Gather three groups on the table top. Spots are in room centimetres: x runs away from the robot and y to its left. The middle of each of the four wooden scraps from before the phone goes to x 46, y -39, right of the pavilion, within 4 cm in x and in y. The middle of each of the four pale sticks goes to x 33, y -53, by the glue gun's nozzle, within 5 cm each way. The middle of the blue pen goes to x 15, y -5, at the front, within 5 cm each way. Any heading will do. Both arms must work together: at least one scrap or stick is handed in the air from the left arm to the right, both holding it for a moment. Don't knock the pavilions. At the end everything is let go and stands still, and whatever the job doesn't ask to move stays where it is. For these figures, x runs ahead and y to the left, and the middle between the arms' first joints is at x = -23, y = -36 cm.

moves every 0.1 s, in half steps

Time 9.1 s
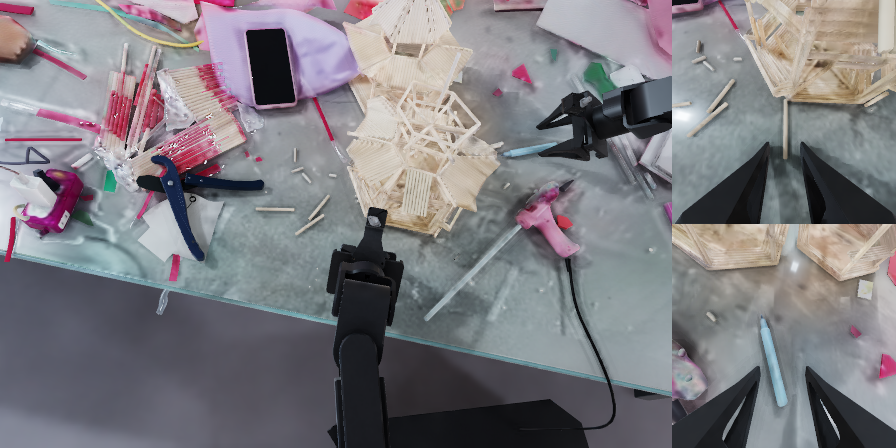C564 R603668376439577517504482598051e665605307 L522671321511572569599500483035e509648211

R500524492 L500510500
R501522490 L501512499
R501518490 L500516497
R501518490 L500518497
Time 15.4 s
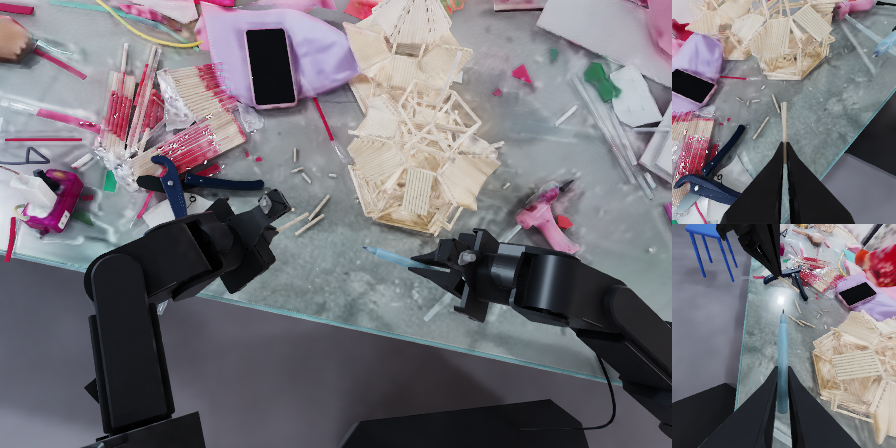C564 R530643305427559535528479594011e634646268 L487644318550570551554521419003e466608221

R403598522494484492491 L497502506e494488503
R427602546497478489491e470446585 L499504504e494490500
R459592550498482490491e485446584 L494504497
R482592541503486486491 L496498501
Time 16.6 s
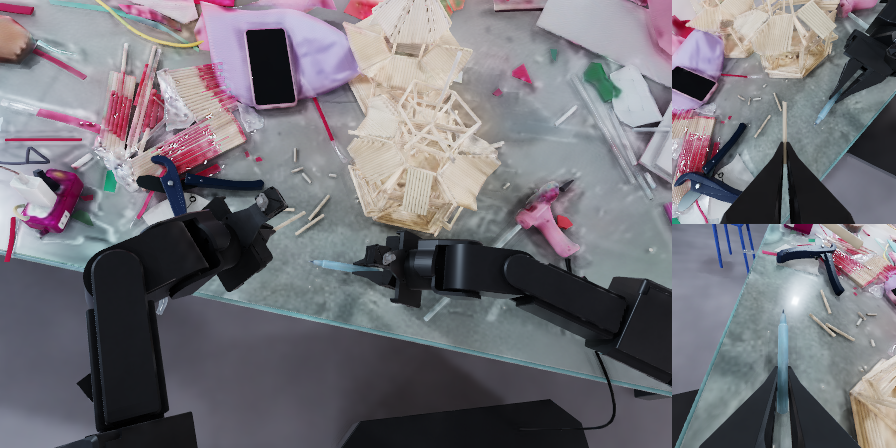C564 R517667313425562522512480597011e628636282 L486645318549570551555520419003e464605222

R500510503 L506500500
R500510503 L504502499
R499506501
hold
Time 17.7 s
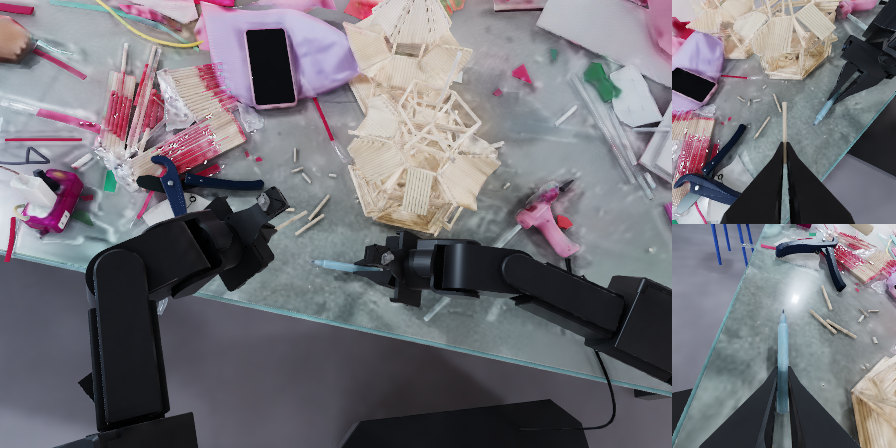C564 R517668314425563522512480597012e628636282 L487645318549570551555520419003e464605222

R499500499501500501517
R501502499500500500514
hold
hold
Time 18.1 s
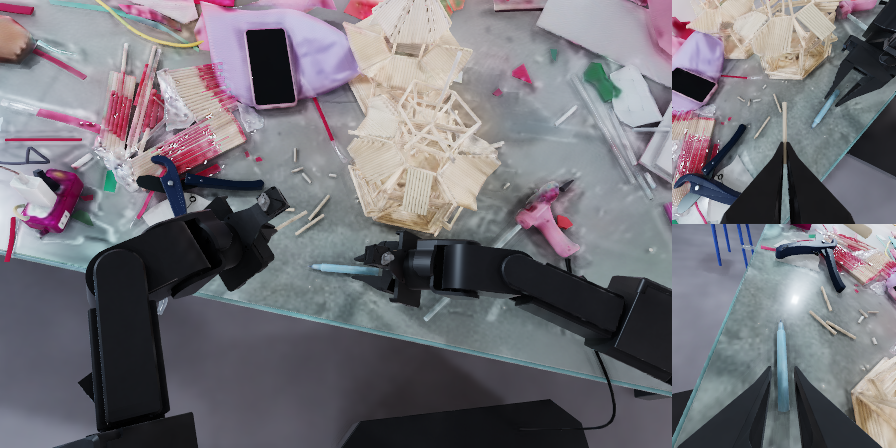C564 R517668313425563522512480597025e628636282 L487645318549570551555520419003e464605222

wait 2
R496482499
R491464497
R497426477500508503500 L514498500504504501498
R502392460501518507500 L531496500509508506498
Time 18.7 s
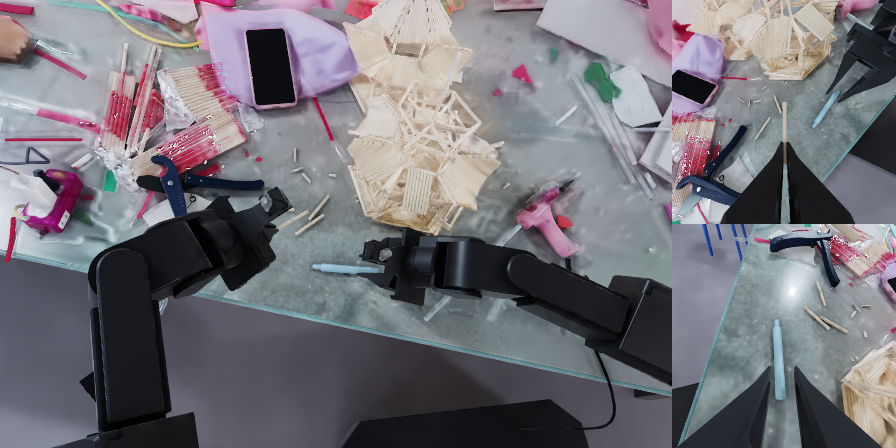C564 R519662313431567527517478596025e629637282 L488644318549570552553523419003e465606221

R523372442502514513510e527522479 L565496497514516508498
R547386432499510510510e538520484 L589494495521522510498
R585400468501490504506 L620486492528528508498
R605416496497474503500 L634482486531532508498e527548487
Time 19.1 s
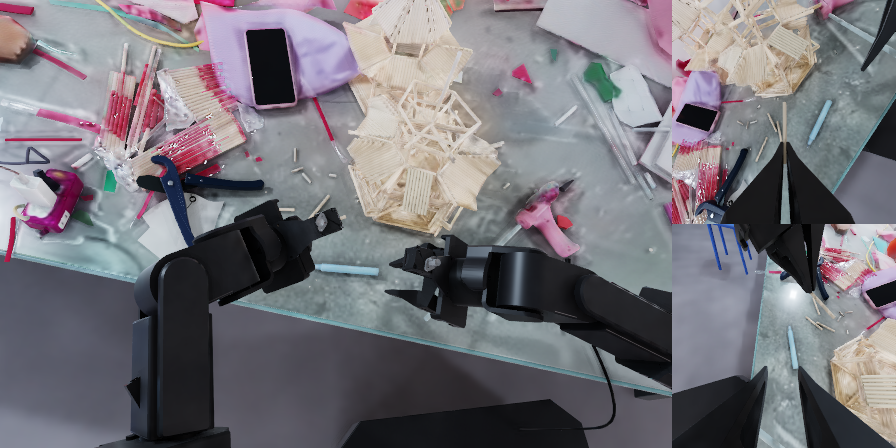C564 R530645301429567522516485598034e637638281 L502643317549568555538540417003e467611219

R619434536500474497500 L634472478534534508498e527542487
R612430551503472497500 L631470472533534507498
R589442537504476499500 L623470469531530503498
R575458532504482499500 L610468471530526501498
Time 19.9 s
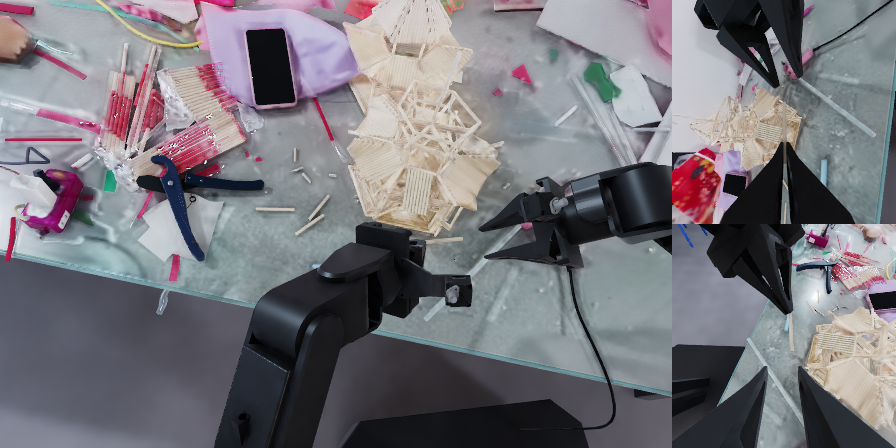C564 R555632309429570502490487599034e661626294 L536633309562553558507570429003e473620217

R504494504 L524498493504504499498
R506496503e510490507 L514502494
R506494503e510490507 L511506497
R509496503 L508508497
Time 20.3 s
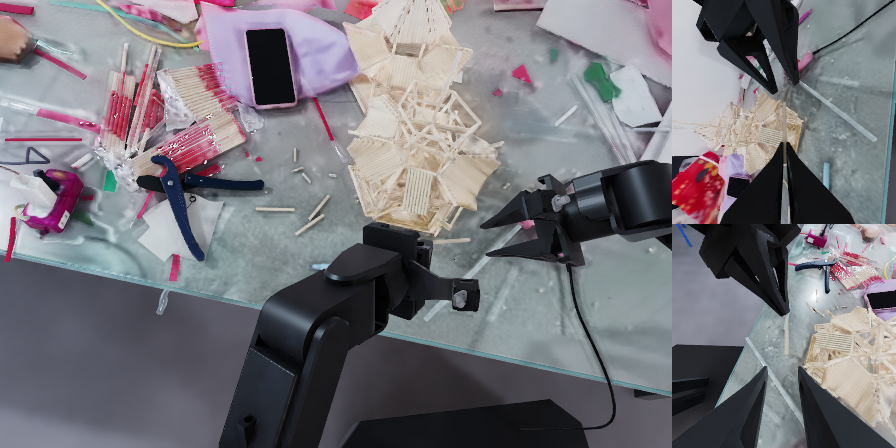C564 R556632310429570502490487599034e662625295 L537632309563552558506571430003e473620217

R501496499 L508506497
R500496497 L504506499
R500496497
hold
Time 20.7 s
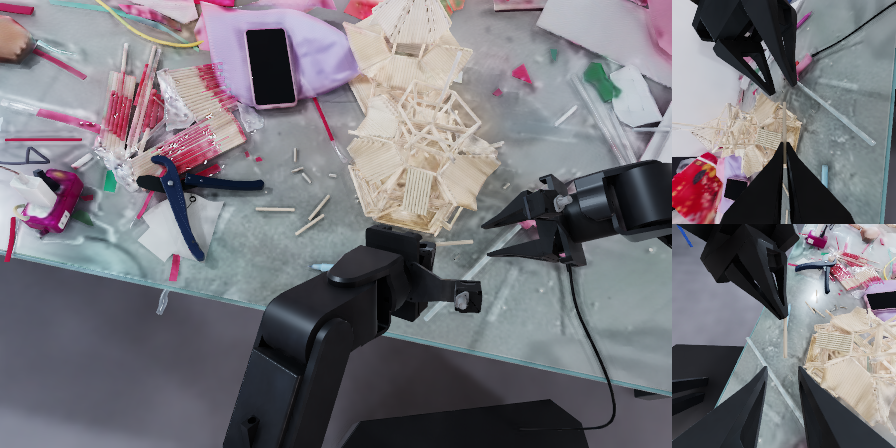C564 R556631310428570502490487599034e662625295 L538633309564551558507571430003e474621217

hold
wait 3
R482506502
R465512502
R456516505
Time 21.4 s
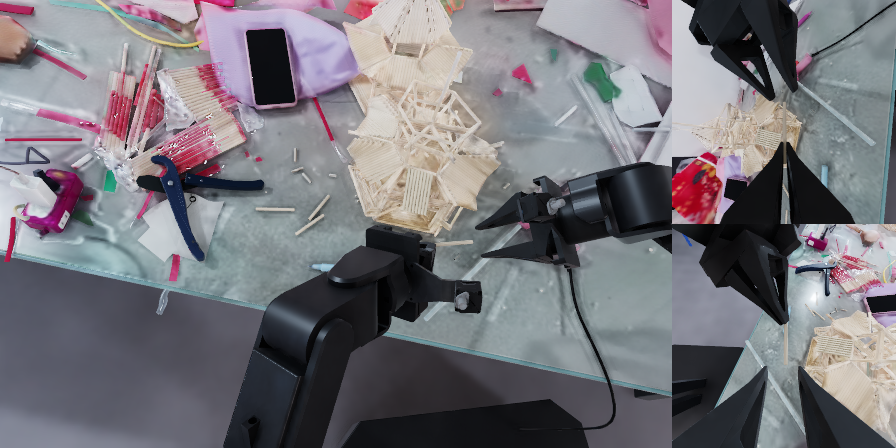C564 R554631310428569502489485598034e660625295 L538633309563551558507571430003e474621217

R458520506
R477516509
R490512507
R496508507
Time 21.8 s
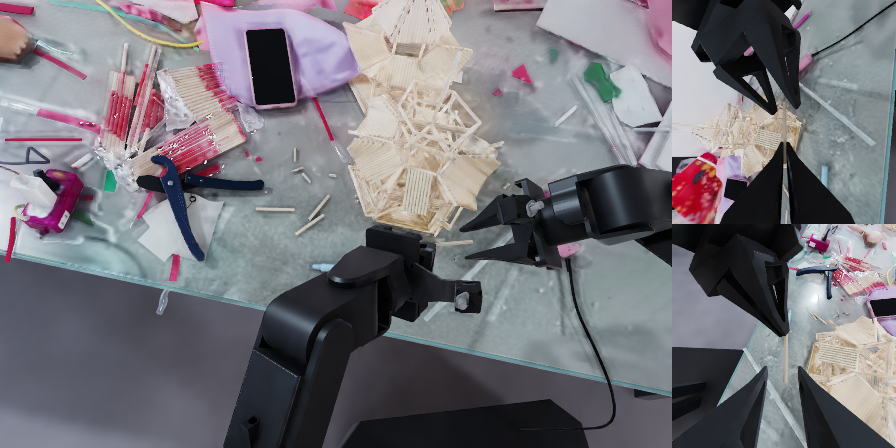C564 R549633310428569502489486598034e656625296 L538633309563551558507571430003e474621217

R496508507
R496508507500502497467
R496508507500502497467
R494504503500500500481
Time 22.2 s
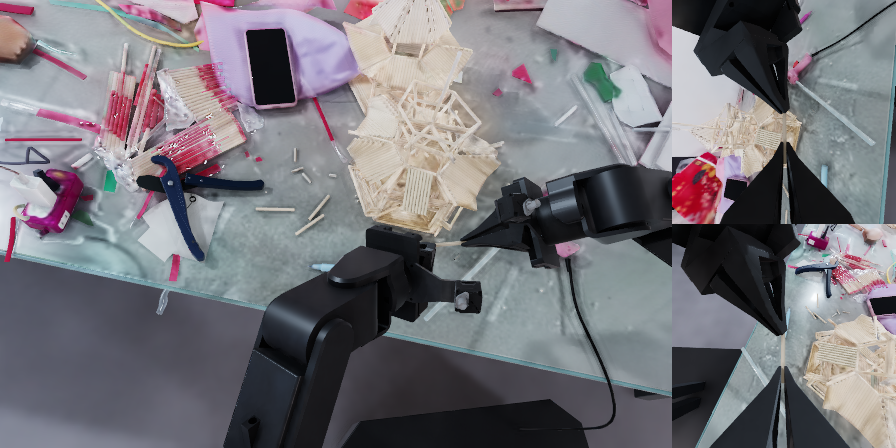C564 R549634310428570502489486598003e656625296 L538633309563551558507571430003e474621217

R496502501
R496502501
hold
hold
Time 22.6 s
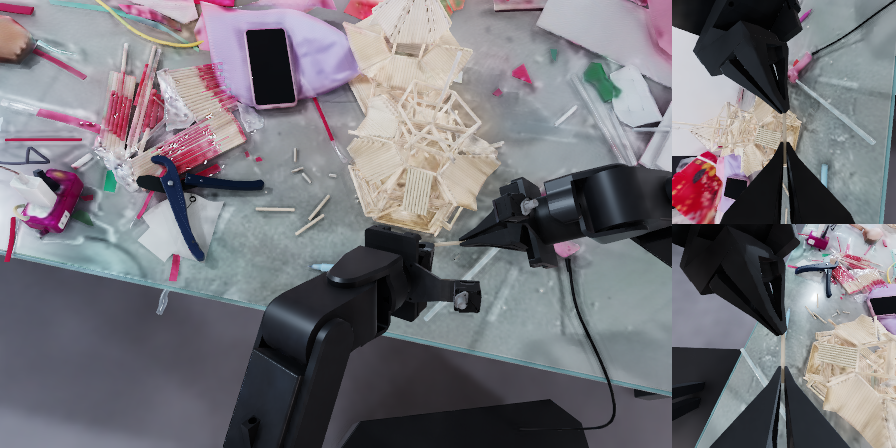C564 R549634311428570502489486598003e656625296 L538633309563552558507571430003e474621217

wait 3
L500498500499500499520
L501498501499500499520
L500498503501500499514
R506500503
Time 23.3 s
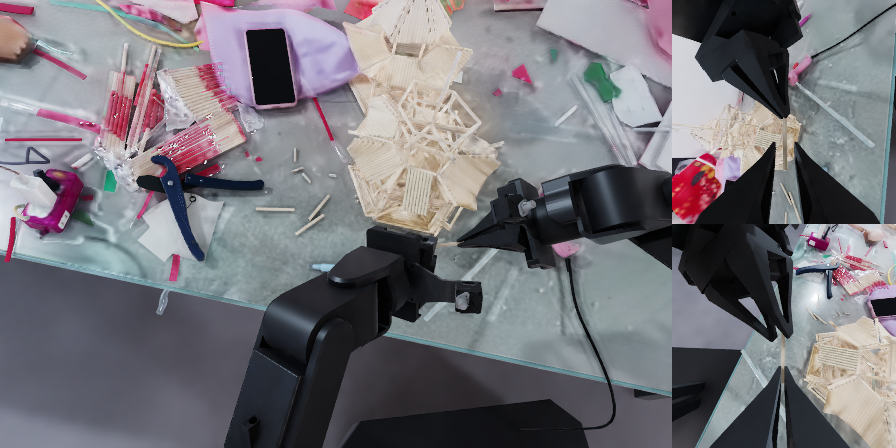C564 R548634310428570502489486598003e655625296 L539633308564551557507571429021e474621217

R506500503
R506500503
hold
R524500504 L487496496500500500514
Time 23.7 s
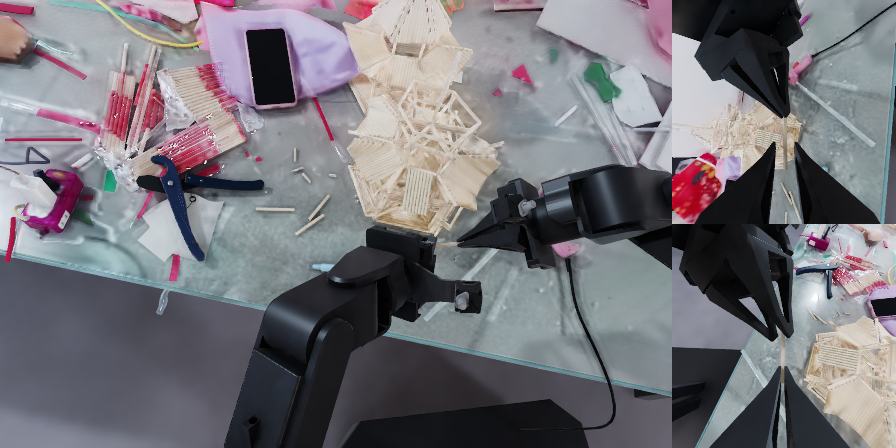C564 R548634310428570502489486598003e656625296 L539633309564551557507571430024e474621216

R542500505 L476492490500500500514
R579504516499512499498 L449500495492492503508
R601504523497520500498 L428506499484486504500
R616516530496532501498 L413522523475476503500
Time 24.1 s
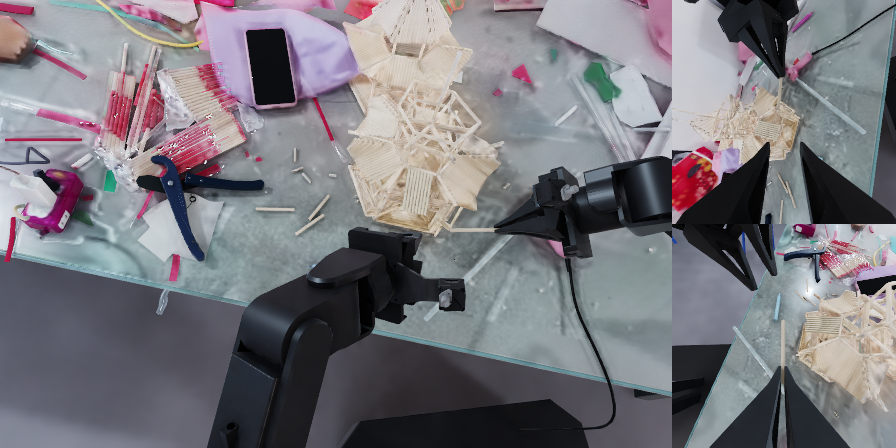C564 R564635317430571510500487599003e669625292 L532633307562554557512565425034e472618215

R621528537493542499498 L411538536466470500500
R616526541493544501498 L413542549465470499500
R614522550494546500498 L416536549465470496500
R614528555494548500498 L408542545465468496500
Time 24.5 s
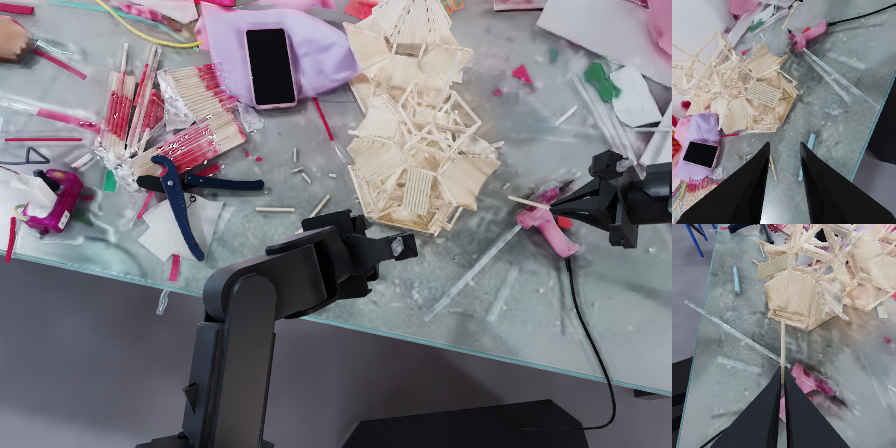C564 R588641329438573529534491594003e685627281 L519640314554566553529544415034e470615220

R609530557493546501498 L406544539465470496500
R608534561492546500498 L403544536463470495500
R608536570493548501498 L401540535463468492500
R612546574490548502498e518514462 L401546532466468492500
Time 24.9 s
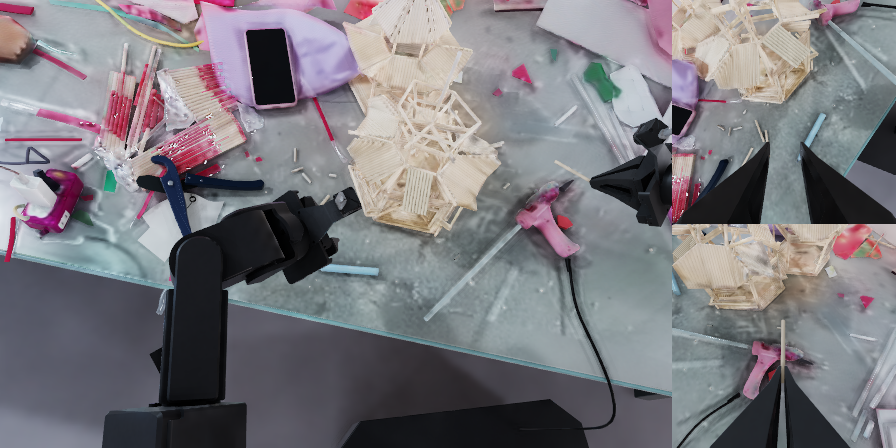C564 R609645343448573546562495578003e693628274 L505648321550574545548519414034e468611228

R615554574489548500498e511514466 L406550528466470492500
R584572569490540502498 L430558529472474492500
R551586562492530500498 L452562534479480493500
R516592538492516500498 L485560527487488493500
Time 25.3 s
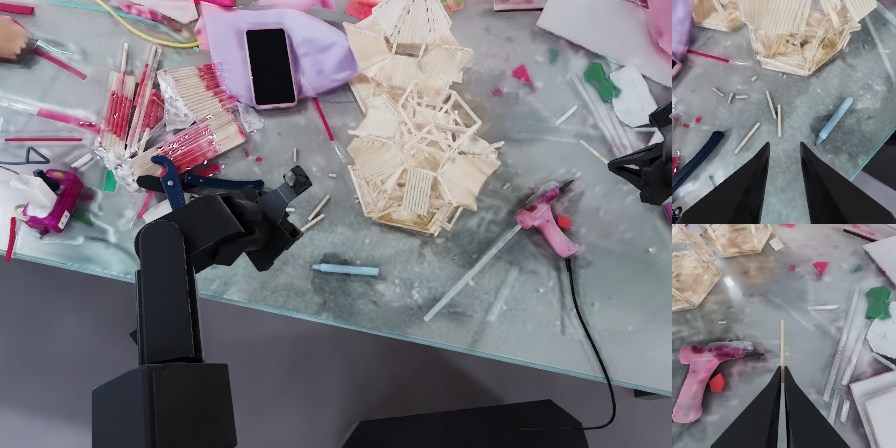C564 R624657357460574555580498560003e693630271 L493659326548579539561503421034e468609235

R489582523493504501498 L507554524493494496500
R489564509 L510534515
R493556501 L503516514
R497536500 L499504510
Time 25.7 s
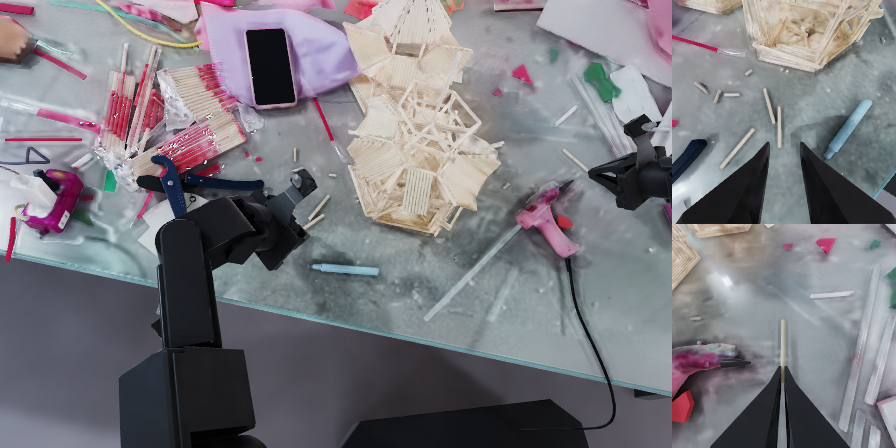C564 R623668360461575554581500559003e689632272 L495665328549579538562500421034e472613239

R496530496 L497500506
R494520494 L496498504
R493514493 L497498506
R493510493 L497498506
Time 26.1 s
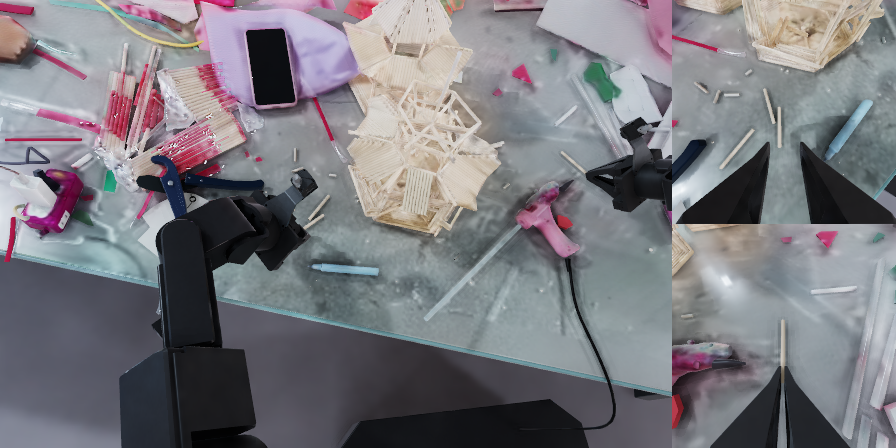C564 R623670360461575554581500559003e689632272 L495665328549579538562500421034e472613239

R493510493 L497498506
R493510493 L497500503
R491508494
R494506497
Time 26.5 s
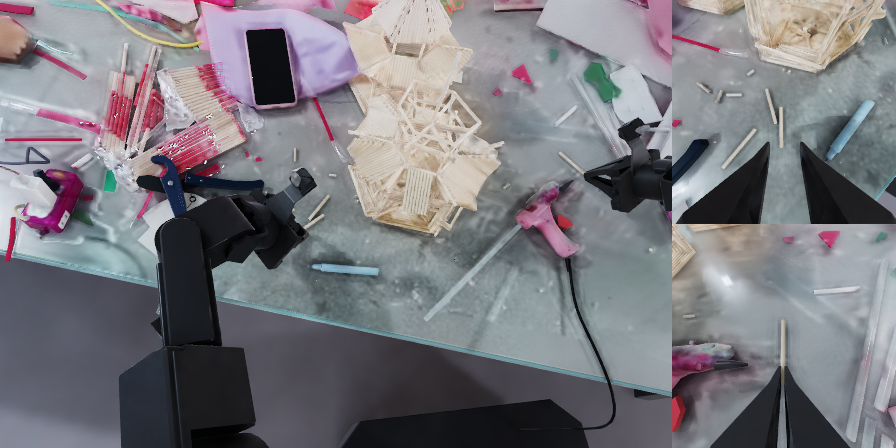C564 R622670360461575553581500559003e688633272 L495665329548579538562500422034e472613239

R499504499
R501504499
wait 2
R500500500501500499514 L504510510
R500500500501500499509 L509522517500496500500
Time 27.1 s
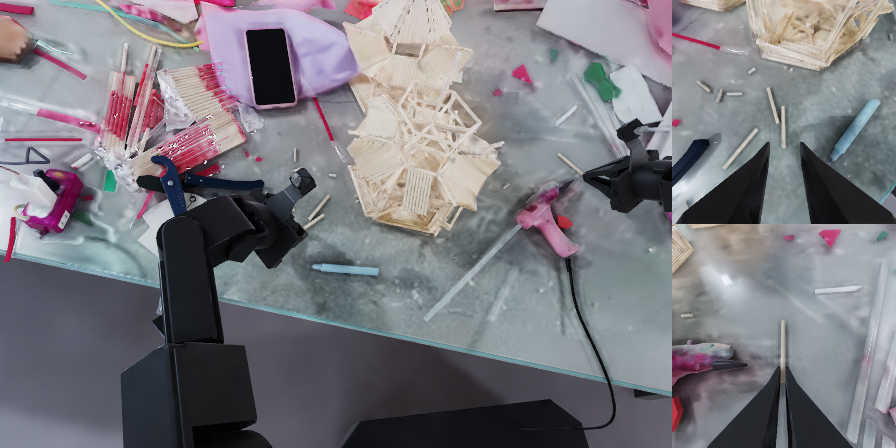C564 R622670360461575554581499559005e688633272 L495666329547579538562501422034e472613240

R499498499500500500507 L511524514
L509524503
L499518499
L497514497
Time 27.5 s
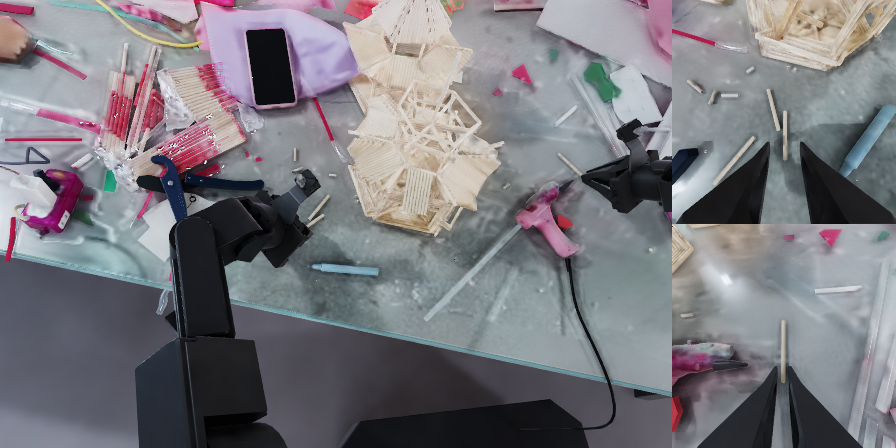C564 R622671360461575554581499559012e688633272 L496670331548579539563500423034e474615242

L499512499
L500512497
L501508499
L503508497
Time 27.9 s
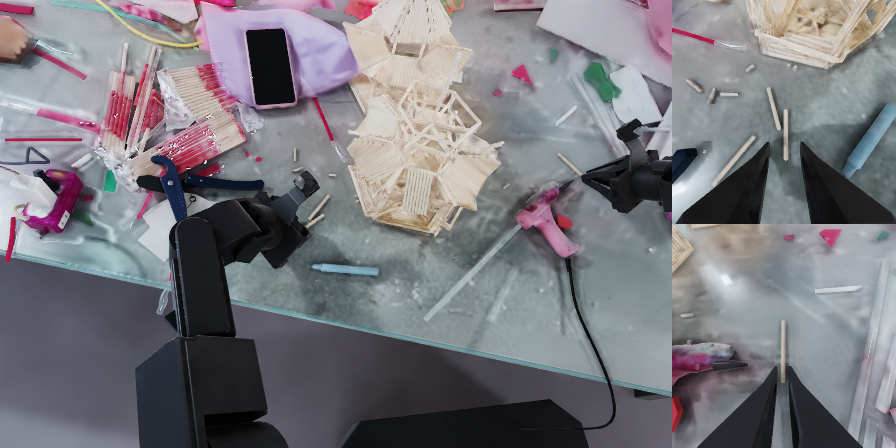C564 R622671360461575554581499559012e688633272 L496671332548579539563500422035e474615242

L503508497
L503508497
L503508497
L503508497
L503508497499500499465
L503508497499500499465
L501510496497500500481
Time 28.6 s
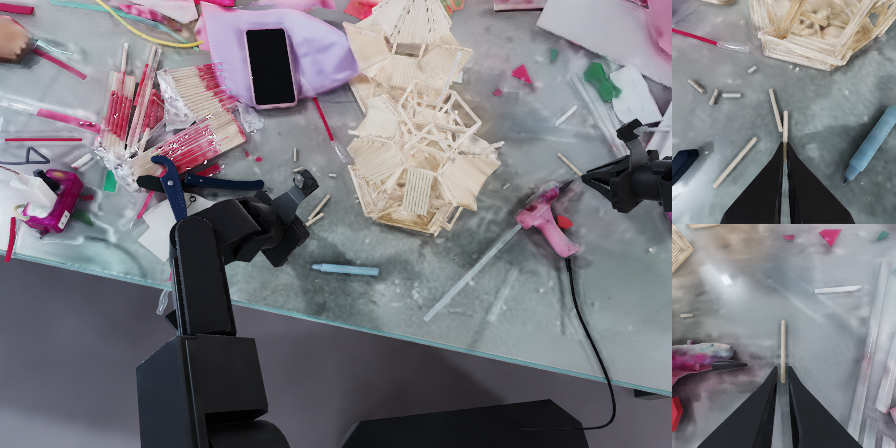C564 R622671360461575554581499559012e688633272 L496671332548578540564500423003e474615242

L500508494
L501506496
L501504496
R501482499 L500492494
R503462497 L500478494
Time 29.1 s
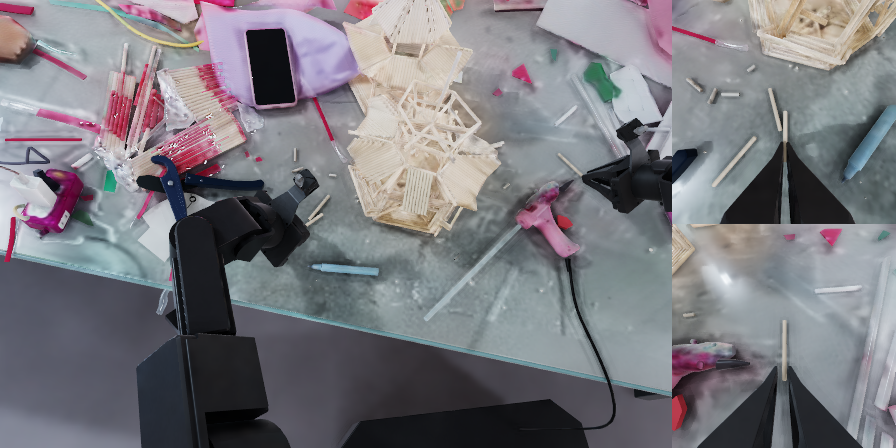C564 R622669359461576553580500559012e689632272 L496671332548579539564499423003e474615242

R508426483 L487454487
R521400473 L474430480
R487400453508482500524 L467406471511506508498
R443422430508466500524 L469392461516510513498
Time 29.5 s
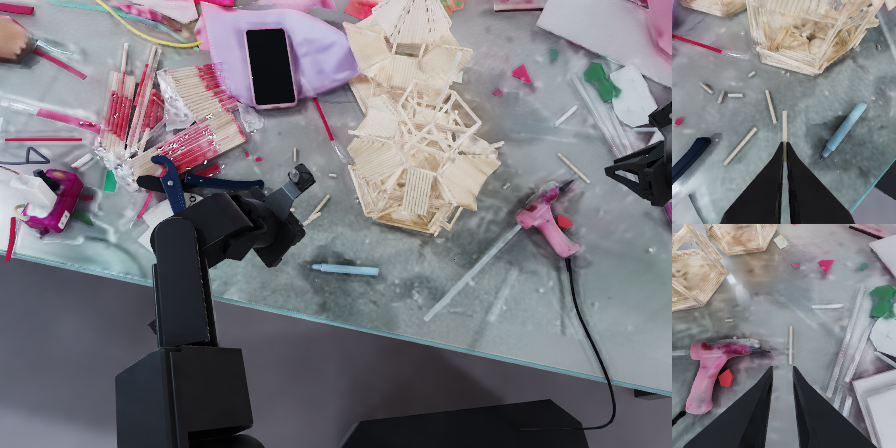C564 R621652352458575551576498565028e693630271 L495661327549579538562499422003e471612237

R407448417507458501514 L517400460527520518498
R395460416508454500500 L558416464536528524498
R392466419506456500500 L592430461537534519498
R388462420507456501500 L594436464540534519498
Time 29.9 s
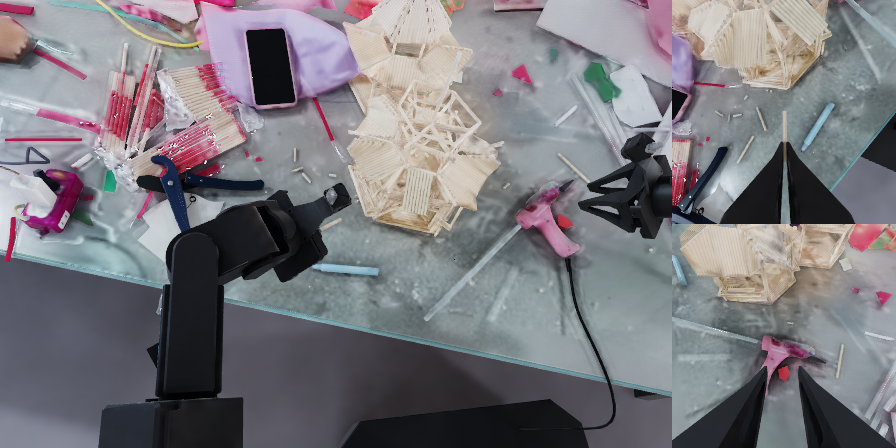C564 R604647337447575540556496583035e690631272 L502651321544578544550519415003e468610228

R385452432510454504500 L594436469541532515498
R385454435509454503500 L600436467541534512498
R385460440507456501500 L606440466543534511498
R381462442507456504500 L603442464541532510498
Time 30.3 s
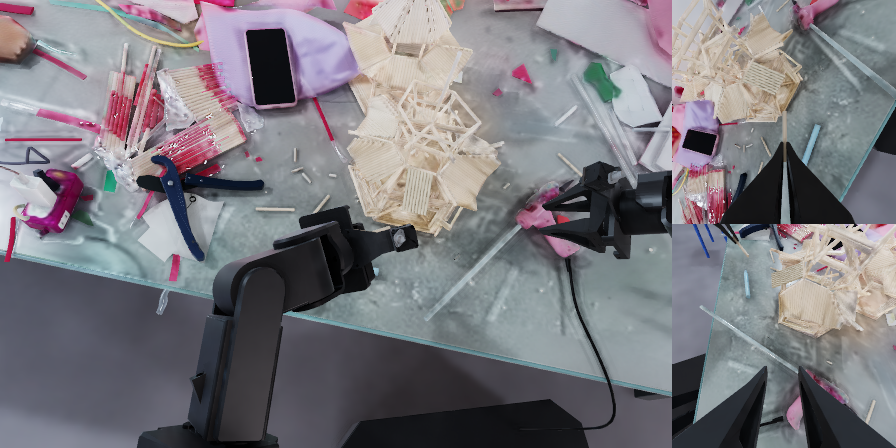C564 R581639322435572525527491596035e680631281 L518643316545571554529546416003e470615221

R386466450506458503500 L593446465537530505498
R392474459504462501500 L583450467535528504498
R414486477504470499500 L562458474530520504498e520526486
R429492481501476499500 L556462474521518501498
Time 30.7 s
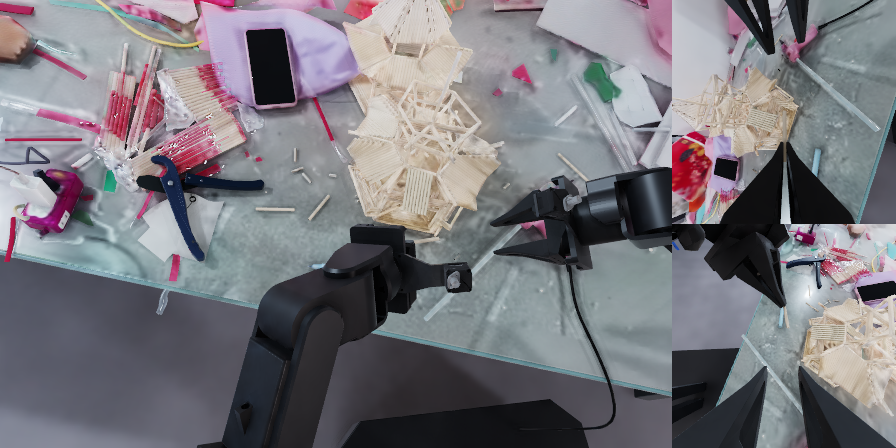C564 R557631311428569507496486599035e663628292 L534637311552560560512565425003e475622218

R455498492500486497500 L541468481518514501498
R469502497499490499500 L527474484516510501498
R484506504 L517482486508506500498
R496508510 L511484489506504500498
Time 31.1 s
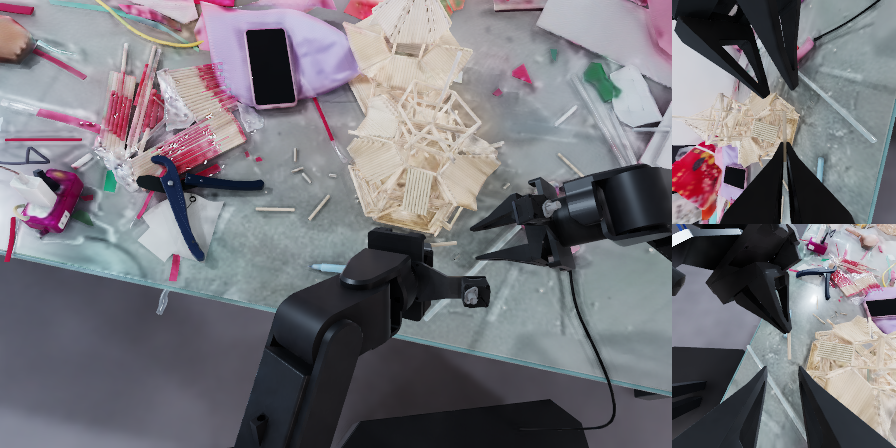C564 R552630309427569502489485598035e658626294 L537635310554557561508569428003e476623217

R500508508 L506484494
R500506508 L507484493
R500506508e500490508 L506484494
R500506508 L506484494
R503506508 L503488494
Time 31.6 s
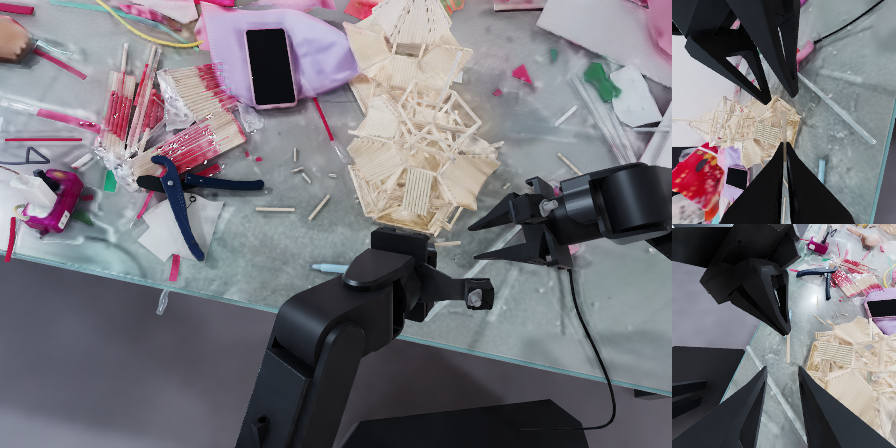C564 R551630309428569502489485598035e657625295 L538634309555556562507570429003e476623217

R503506506 L500494497
R501504504
hold
hold
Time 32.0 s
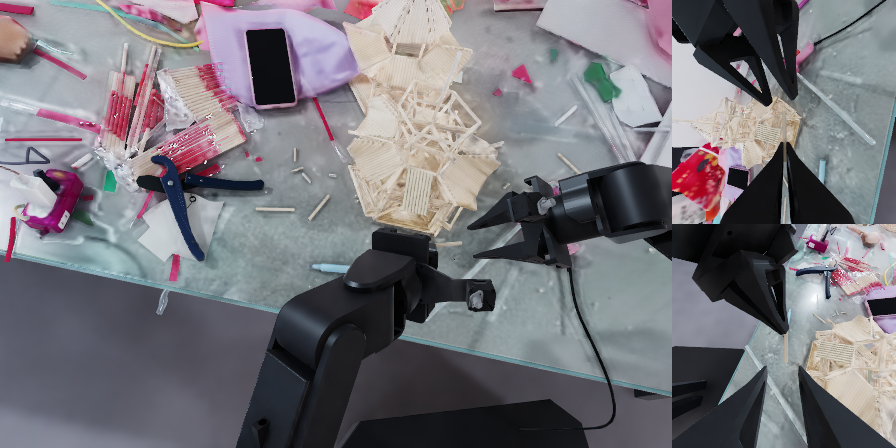C564 R551631309428569502489486598035e657625295 L538633309555556562507571429003e476623217

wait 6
R487506502
R472514503
R466516503
R463510498
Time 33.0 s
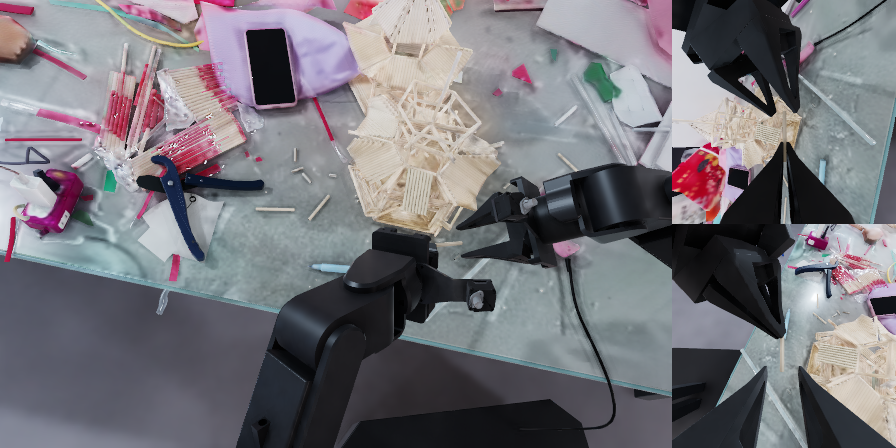C564 R548634311428570502490487599035e655625296 L538633309555556562507571430003e476623217

R476504499
R489500500
R493496499
R493496496
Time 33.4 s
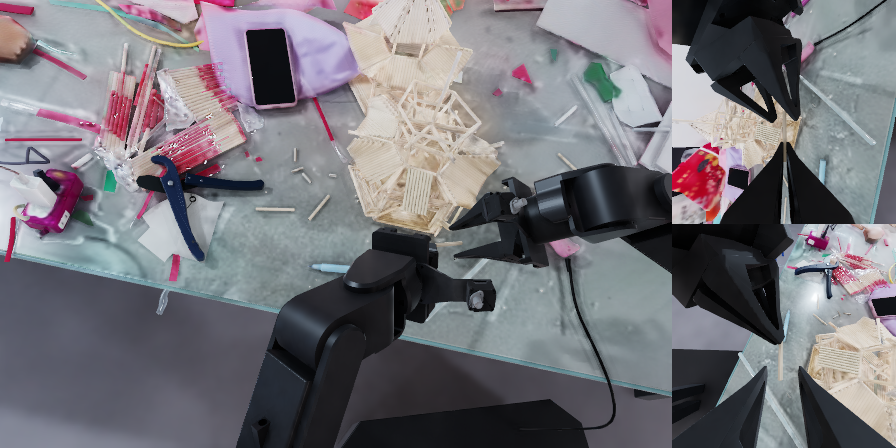C564 R546635311428570502490487599035e653625296 L538633309555556562507571430003e476623217

R493496496503500500466
R493496496500500500466
R494496494500498500480
hold
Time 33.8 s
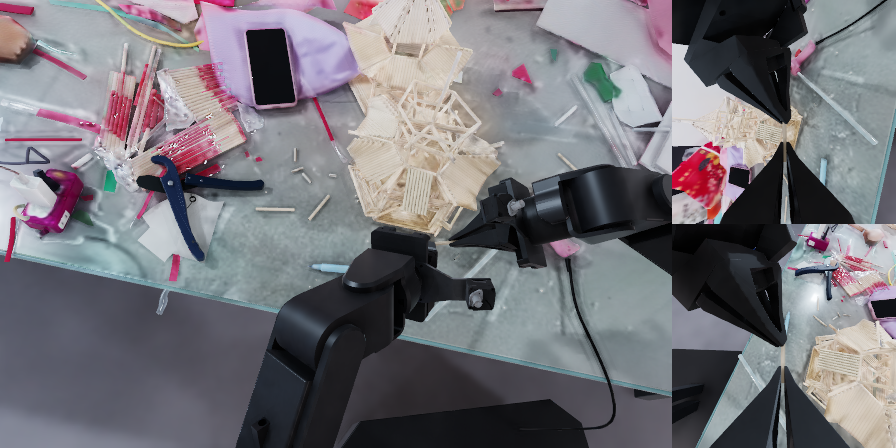C564 R546634311428570502489486598003e652625296 L538633309555556562508571430003e476623217

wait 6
L500500500500500500520
L500500500500500500520
L500500500500500500515
hold
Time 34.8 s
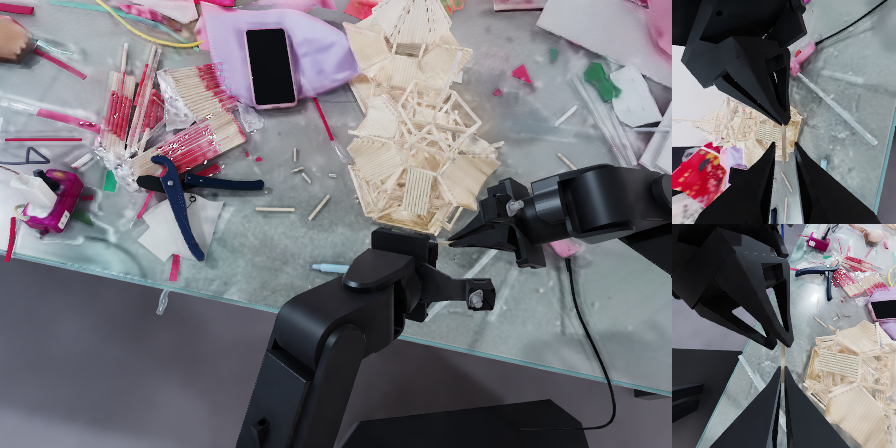C564 R545634310428570502489486598003e652625296 L538633309555555562508571430022e476623217

R504502501
R504502501
R504502501
R520502503 L489496494499500501508
R537502505 L477492492499500501508
R577506519500510500498 L452496495492490500500
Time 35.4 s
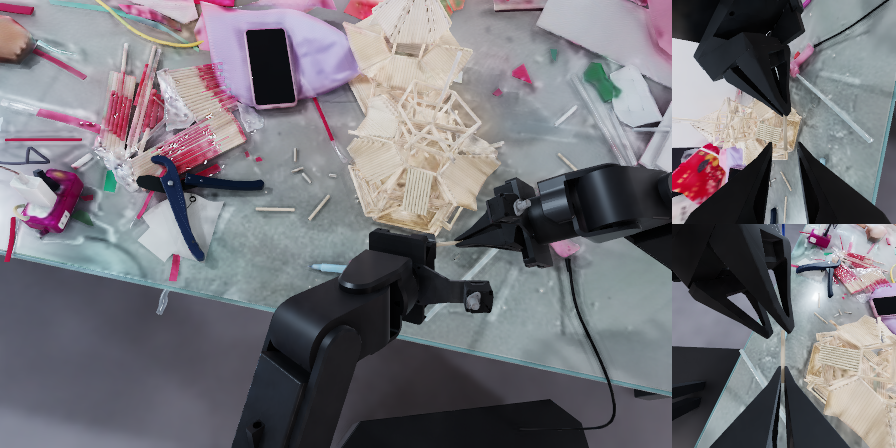C564 R549635311429570502489486598003e657625295 L537632308556556561508570429029e475622216

R601506523500518500498 L432504501486482500500
R619514533497530500498 L424522521479472499500
R621522534493538499498 L420538533470464496500
R619522541494540500498 L424540543469464495500
